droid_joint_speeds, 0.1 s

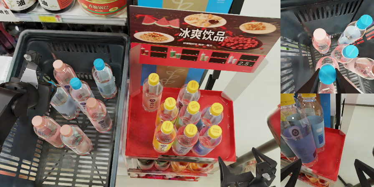R joints 13 6 -2 -123 -7 -2 40, 378 -226 111, 94 1 -34, 1 -100 -1, 99. L joints 87 -37 -96 58 93 -10 -45, 659 235 211, 49 -35 -80, -52 -85 5, 28. Camera 309 70 870, 39 -10 -92, -24 -97 0

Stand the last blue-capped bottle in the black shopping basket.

[0.00, 0.00, 0.00, 0.00, 0.00, 0.00, 0.00, 0.01, -0.05, 0.01, -0.01, -0.03, -0.02, -0.03, 0.05, 1.00]
